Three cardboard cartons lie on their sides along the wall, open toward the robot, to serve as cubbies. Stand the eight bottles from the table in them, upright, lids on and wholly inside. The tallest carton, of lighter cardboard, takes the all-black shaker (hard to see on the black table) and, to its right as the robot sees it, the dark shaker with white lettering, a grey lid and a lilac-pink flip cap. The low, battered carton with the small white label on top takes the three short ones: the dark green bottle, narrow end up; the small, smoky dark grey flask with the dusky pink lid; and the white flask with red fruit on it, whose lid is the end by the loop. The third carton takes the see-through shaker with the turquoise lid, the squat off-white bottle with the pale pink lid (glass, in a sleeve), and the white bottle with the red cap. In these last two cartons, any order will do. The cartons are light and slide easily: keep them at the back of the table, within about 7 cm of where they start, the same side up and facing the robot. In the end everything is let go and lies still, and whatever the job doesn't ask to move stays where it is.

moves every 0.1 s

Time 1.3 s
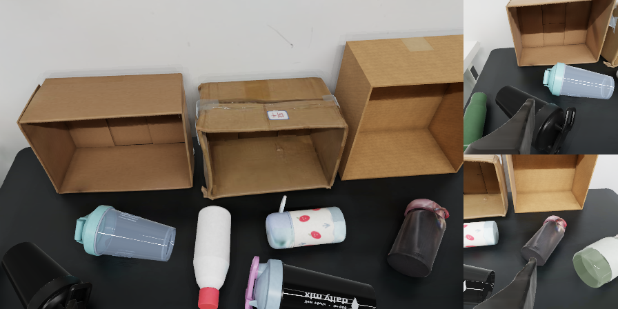C546 R590611292507542591600498493099 L437608291498537593600506500099

R498500502498498499500 L501501501498502503500
R495500504497495497500 L502501501496504507500
R490500507495491495500 L504502503493507512500
R487497511494488492500 L506500505491510516500
R485495514494486490500 L506499506491512519500
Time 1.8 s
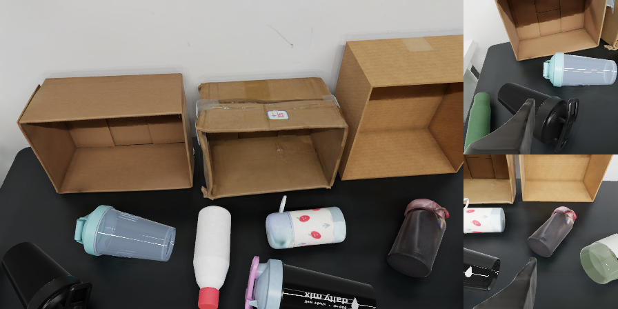C546 R588613293502549587600495501099 L438611291499544590598516493099

R484493516494485489500 L506498507491513520500
R483494517494484489500 L505498508491514520500
R482494518494484489500 L505498509491514520500
R481496519494484489500 L504499509491514519500
R481496520494484489500 L503499510491514519500
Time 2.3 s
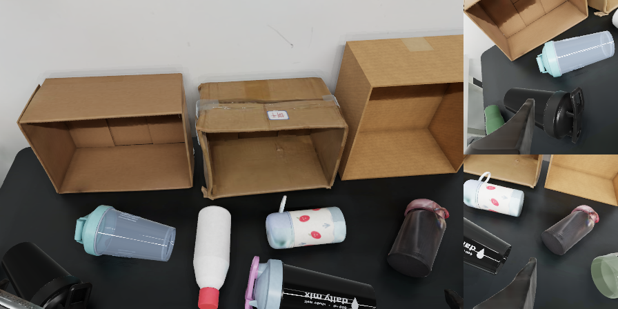C546 R580614298490561578595483525099 L439612293501559580586541469099

R480496521494484490500 L502500510491515519500
R480496521494484490500 L501501510491515519500
R479497522494484490500 L500502510490516519500
R478499522494484490500 L499502509490515518500
R478500522494484490500 L498502509489515517500
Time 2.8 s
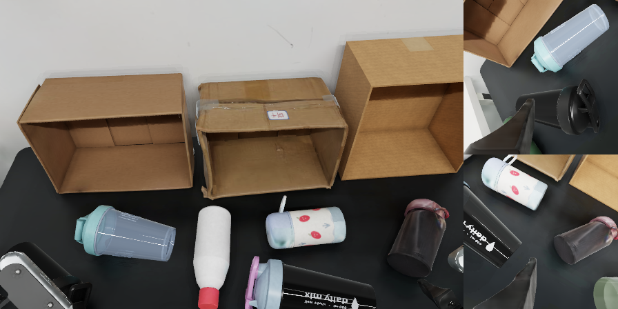C546 R573615306484572568584473547099 L439613296499570571562556445099

R478501521493484490500 L497503509489515516500
R478502521493484490500 L496504509489515516500
R478504520492484490500 L496504509489515516500
R477506519492484490500 L495504508489515516500
R477506519491484490500 L493504508489515516500
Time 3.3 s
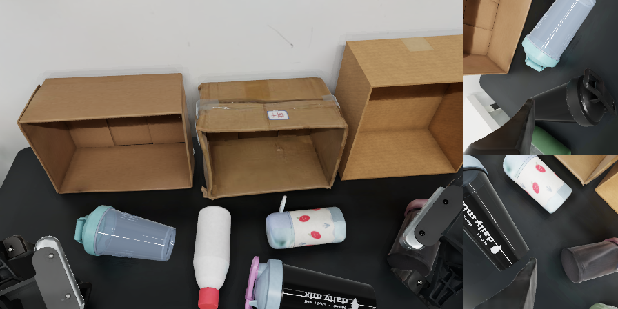C546 R565617313482581555567469568099 L437615299496580560535558426099

R477506519492484490500 L491505508489517517500
R478506519492484490500 L490505508488517517500
R478507519492484490500 L490505508488517516500
R478507518491484490500 L489505508488517516500
R478507518491484490500 L488505508488517516500
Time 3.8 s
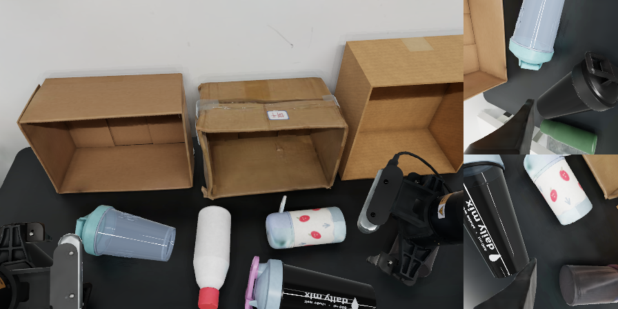C546 R556620321483589541547471583099 L433617302490587549504550413099

R479507518491484489500 L488505508488518516500
R479508518492483489500 L487505508488518516500
R479509518492483489500 L486505507487518516500
R480509518492483489500 L485506508487518515500
R480509518492483489500 L485506507487518515500
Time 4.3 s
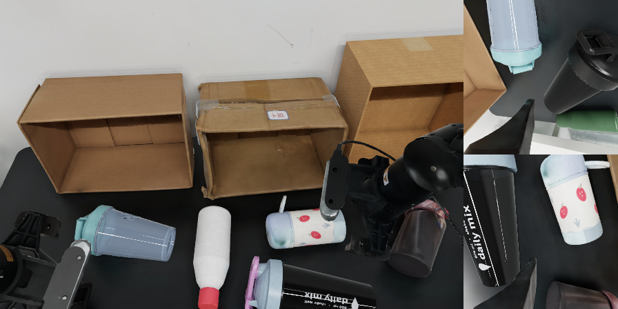C546 R548623329488596527524477594099 L428619306482591537472532409099

R480508518492483489500 L485505507487518515500
R481507517492483489500 L485505507487518515500
R487504511494488493500 L489504504491512510500
R490505509495489493500 L490504504492511509500
R490506509495489494500 L491504503492511508500
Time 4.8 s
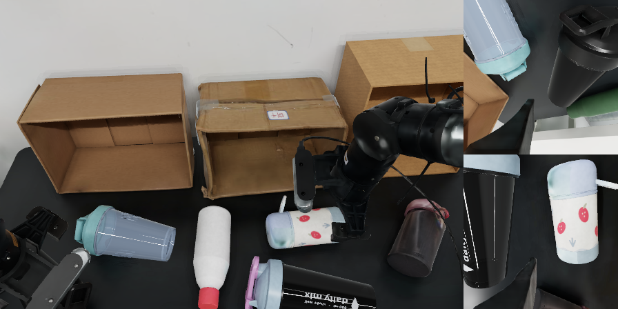C546 R541626335494598517504483599099 L424621308474592531450515415099

R489507509495489494500 L490504504491511509500
R493504505497492495500 L492502502493508506500
R496505503498494496500 L493504501494506504500
R498505502499496497500 L494506501495505503500
R497506503499496498500 L494508502495505503500
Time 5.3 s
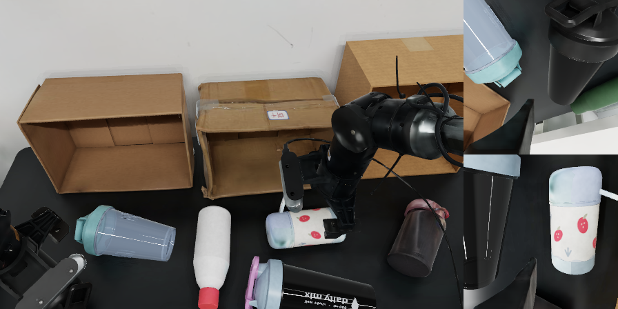C546 R539629337497599513496487599099 L421622309471592527441506419099

R497506503499496498500 L494508503495505502500
R497506503500496498500 L494508504495505502500
R497506503500496498500 L494507505496505502500
R498504502500497498500 L496505504498503501500
R498501502500497498500 L498502503
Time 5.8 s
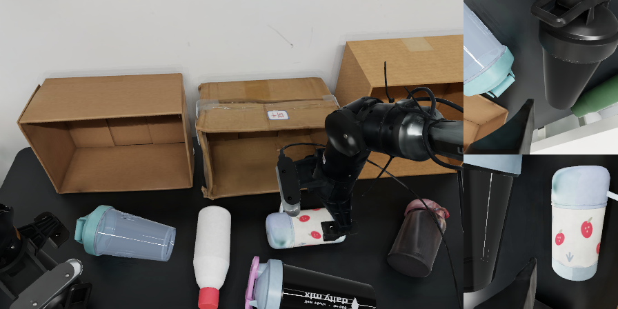C546 R539632338498599512492488599099 L419625310471593523436499423099

R498499501 L499501503
R499499501 L499501502
L499501502
L499501502
L499500502
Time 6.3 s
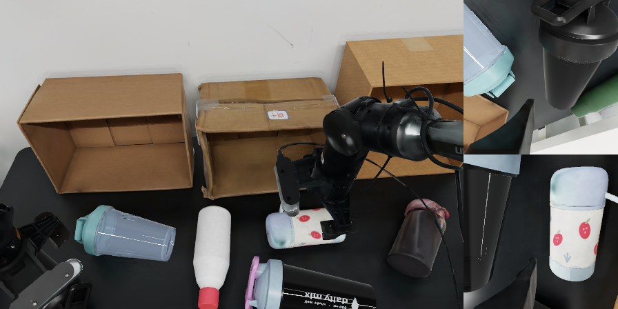C546 R538631338499599512491487599099 L419625310471593523436499423099

hold
hold
hold
hold
R499514503
R499526506
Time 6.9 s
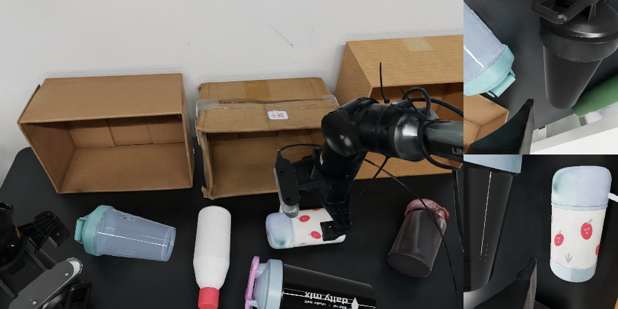C546 R538633338500599511490489599099 L419625310470593523436499423099

R499525506
R499525506
R500524504
R501524503
R502522502501500501500
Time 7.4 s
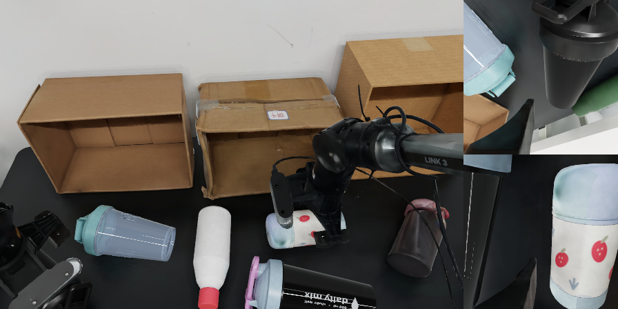C546 R537642340499599511489489599099 L419625310470593523436499423099

R503518502
R502515502
R502513502
R503512502
R503511501
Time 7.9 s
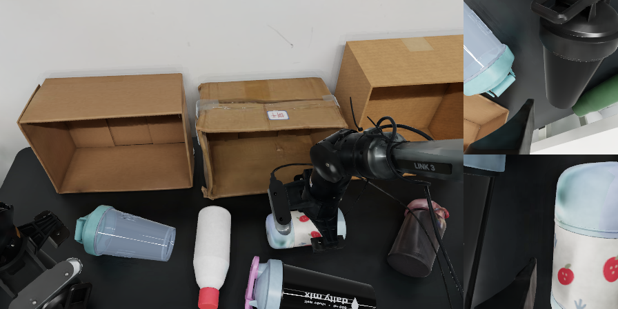C546 R537648340499599512488488599099 L419625310470593523436499423099

R504511501
R504509501
R504507501
R504505500
R504503500
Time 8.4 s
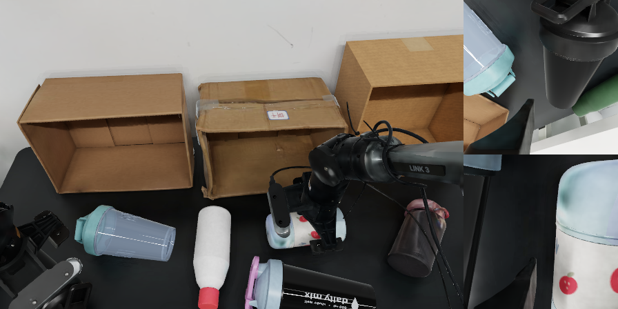C546 R537650341499599512488488599099 L419625310470593523436499423099

R504503500
R504503500
R504502500
R503501500
hold
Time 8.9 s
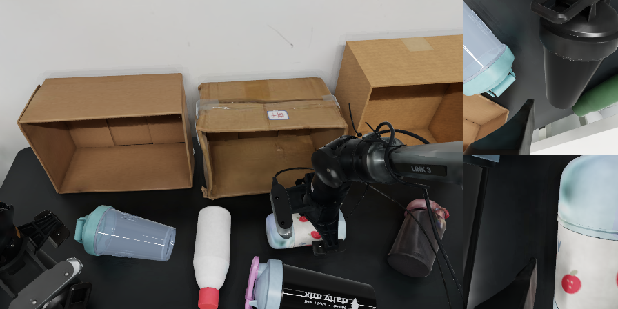C546 R538651340499599512489488599099 L419625310470593523436499423099

hold
hold
hold
R499499501500500500460
R500499501500500500460
R500499501500500500466
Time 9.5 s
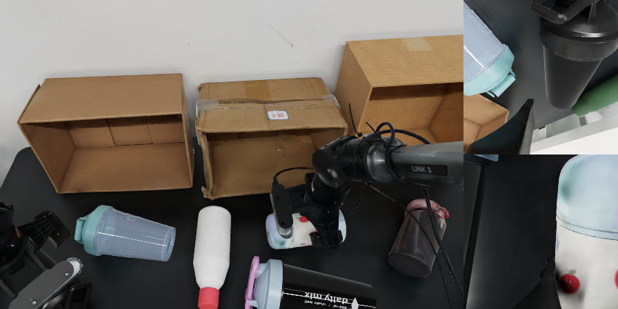C546 R538651341499599512489488599067 L419625310470593523436499423099

R500499500500500500484
R500499500500500500484
R500499500500500500484
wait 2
R499487500
R499475500500501501490
R495466501502503503490
R491458505505505506490
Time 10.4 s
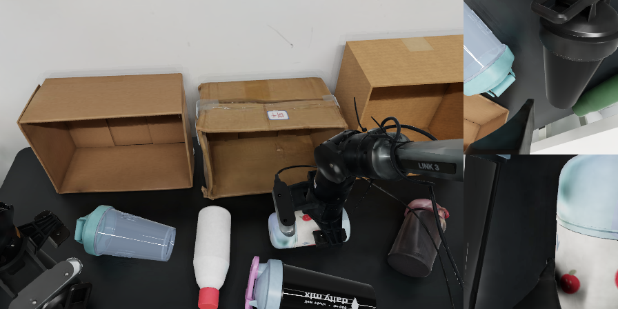C546 R539648339500599510489490599067 L419625310470593523436499423099

R483464509510509512490
R478472510513512515490
R475481509515514518490
R474485509516515519490
R472484509516515520490
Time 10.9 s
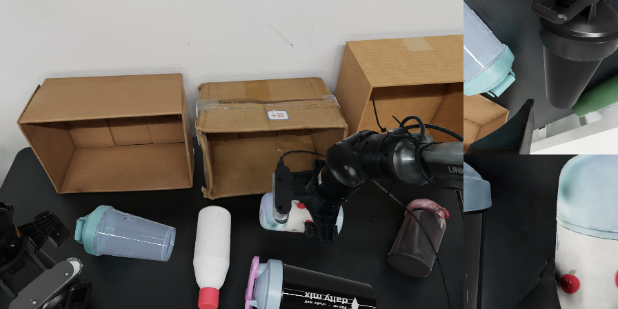C546 R534640341488596524507476597067 L419625310470593523436499423099

R472481511516515521490
R472479513516514522490
R472478513516513523490
R473478514516513524490
R474478514516512525490
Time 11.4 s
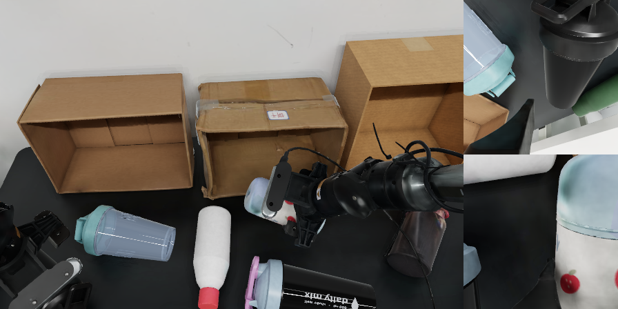C546 R525638344471584545534465587067 L419625310470593523436499423099

R475477515515511526490
R476476516514510527490
R477476516513508528490
R477478515512507528490
R480482514511506528490
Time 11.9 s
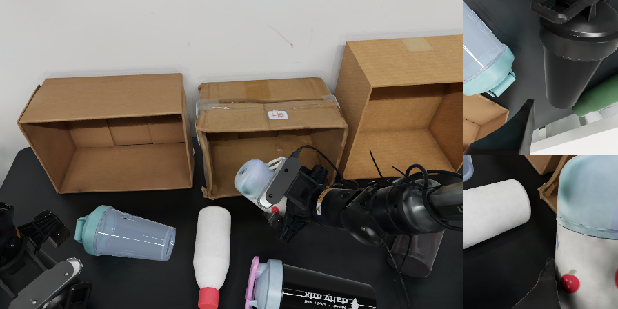C546 R518635348455566561557469576067 L419625310470593523436499423099

R482484514510505526490
R486484512509503521490
R487485511508502518490
R488487510508502517490
R488488510508502517490
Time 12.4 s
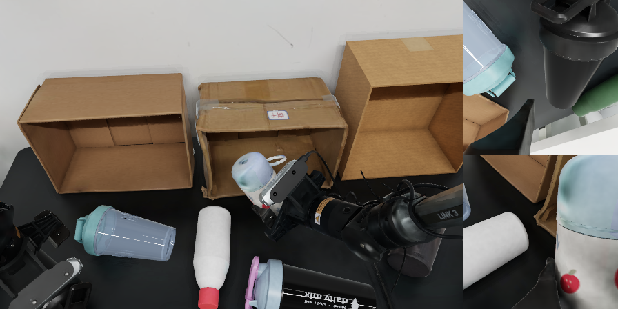C546 R514635351446551567567478571067 L419625310470593523436499423099

R489489509508502517490
R491487507507501513490
R494485506506501509490
R495484506505500506490
R496484506505500505490
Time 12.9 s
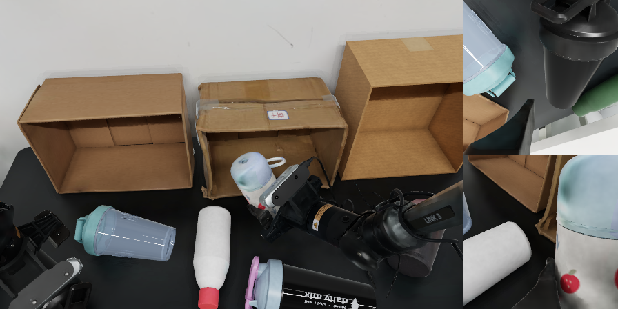C546 R513636351442545569570483570067 L419625310470593523436499423099

R496484505504500505490
R496485505505500505490
R496486504504500504490
R497489504503500503490
R498493503
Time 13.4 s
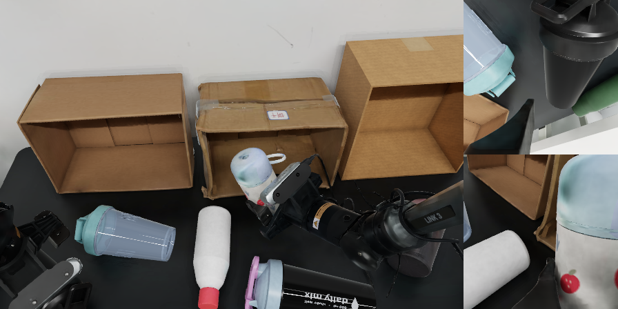C546 R512634352441541570570483569067 L419625310470593523436499423099

R498494502
R499495502
R499495502
R499496501
R499498501
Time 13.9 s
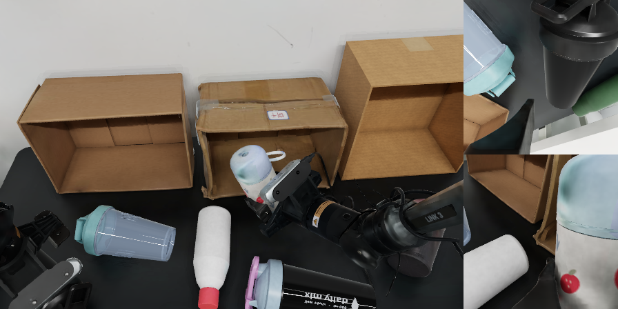C546 R512633353441540570571483569067 L419625310470593523436499423099

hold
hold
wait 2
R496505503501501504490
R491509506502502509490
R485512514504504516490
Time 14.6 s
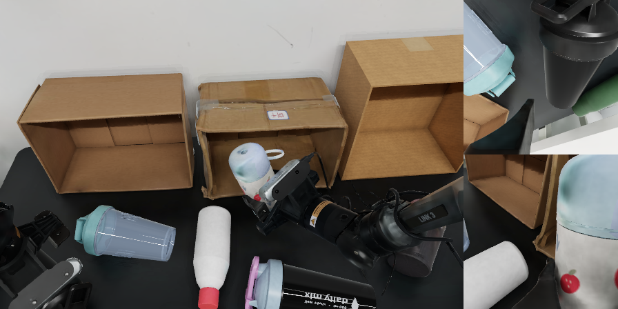C546 R510633355439534572572486568067 L419625310470593523436499423099

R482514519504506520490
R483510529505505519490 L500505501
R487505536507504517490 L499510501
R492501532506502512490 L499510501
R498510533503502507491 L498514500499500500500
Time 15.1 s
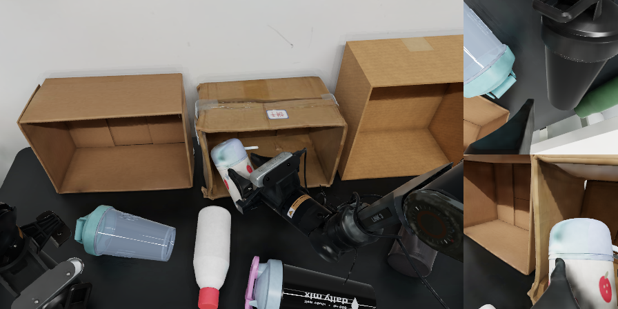C546 R502630367437510577577497564052 L418626311470593524436499424099

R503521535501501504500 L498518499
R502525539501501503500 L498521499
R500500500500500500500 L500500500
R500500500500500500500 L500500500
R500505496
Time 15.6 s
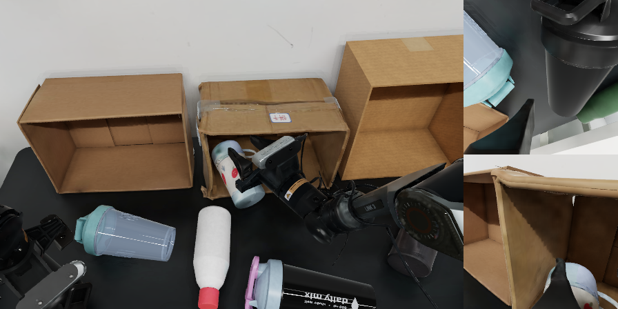C546 R502626377437498578578499563051 L418630312470593523435498424099

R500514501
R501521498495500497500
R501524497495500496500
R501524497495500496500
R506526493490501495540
